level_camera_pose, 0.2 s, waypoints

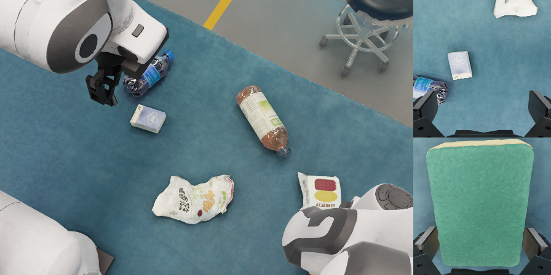R 259 989 108, -10 97 -21, 89 0 -45, 79. L -147 709 410, 0 100 -2, -48 -1 -88, 85. Camera 1008, 0 92 39, 100 0 0
R565747277490597479589500455079 L463677352500600498452499412085

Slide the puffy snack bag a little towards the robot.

R565747277489597479589500455085
